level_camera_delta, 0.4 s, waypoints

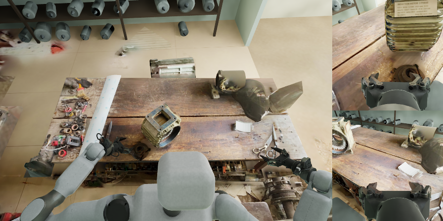R 560 1089 409, -41 60 68, 85 -1 53, 89. L -274 1184 515, 48 71 51, 69 5 -72, 89. Camera 1285, -2 84 55, 100 3 0

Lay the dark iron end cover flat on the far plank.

L541556478487507506500
